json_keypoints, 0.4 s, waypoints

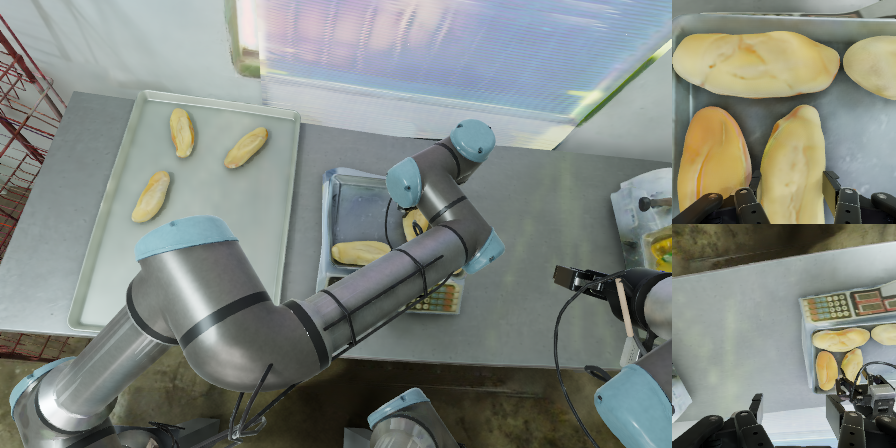R 359 -419 419, 45 -7 -89, 13 99 -1, 61. L 578 -254 133, 0 0 -100, -2 100 0, 58. Camera 165 26 972, 40 -9 -91, 6 -99 13
{"right": {"points": [304.6, -411.3, 525.3, 353.8, -459.4, 419.0, 364.2, -379.3, 418.2]}, "left": {"points": [578.1, -254.0, 252.9, 576.7, -214.8, 133.0, 578.4, -292.9, 132.8]}}

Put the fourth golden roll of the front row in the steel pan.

{"right": {"points": [304.7, -411.5, 525.1, 353.9, -459.6, 418.8, 364.3, -379.3, 418.1]}, "left": {"points": [578.2, -258.5, 250.9, 577.1, -219.8, 130.9, 578.9, -297.3, 131.0]}}
